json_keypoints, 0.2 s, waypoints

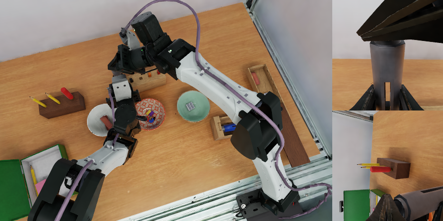R 511 60 189, 29 81 -50, 8 -54 -84, 0. L 503 52 126, 100 -1 -4, -1 -100 1, 24. Camera 153 -3 759, 29 -9 -95, -29 -96 0
{"right": {"points": [475.3, -37.9, 249.6, 509.8, 65.2, 197.8, 511.3, 54.4, 181.1]}, "left": {"points": [382.7, 52.8, 129.9, 502.5, 30.3, 125.7, 502.8, 73.9, 125.3]}}

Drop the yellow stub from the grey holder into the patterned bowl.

{"right": {"points": [477.2, -39.3, 239.8, 512.2, 61.5, 184.1, 512.9, 50.2, 167.6]}, "left": {"points": [386.0, 52.2, 124.8, 505.9, 35.8, 119.7, 505.9, 68.3, 119.7]}}
